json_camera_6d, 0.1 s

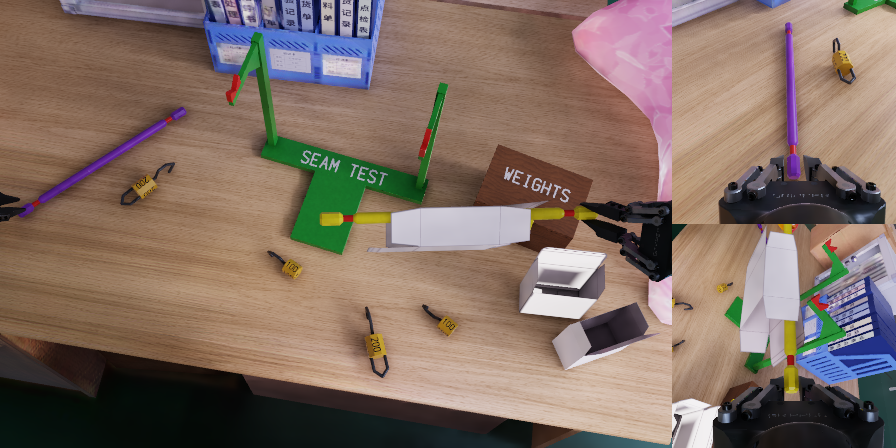R 301 -13 902, -59 -30 75, -2 -92 -39, 15. L -524 -32 1236, 55 -11 83, 61 73 -31, 22. Camera 1163, 0 -39 -92
{"right": {"position": [0.301, -0.013, 0.902], "rotation": [-0.807, 0.244, -0.538, -0.022, -0.923, -0.385], "gripper": 0.015}, "left": {"position": [-0.524, -0.032, 1.236], "rotation": [0.571, -0.673, -0.471, 0.609, 0.731, -0.307], "gripper": 0.022}}

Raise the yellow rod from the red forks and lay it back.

{"right": {"position": [0.283, -0.014, 0.902], "rotation": [-0.812, 0.236, -0.534, -0.015, -0.923, -0.385], "gripper": 0.000}, "left": {"position": [-0.524, -0.032, 1.236], "rotation": [0.572, -0.672, -0.470, 0.608, 0.733, -0.307], "gripper": 0.022}}
